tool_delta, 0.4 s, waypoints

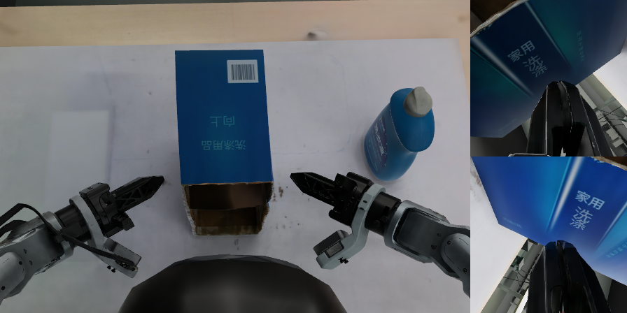R 84 665 212, -79 34 50, -43 -90 -6, 0. L -104 664 206, 78 28 57, -51 81 29, 0. Camera 784, 0 94 34, 100 0 0

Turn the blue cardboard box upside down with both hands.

R483499506505503532500 L487509504493507470500
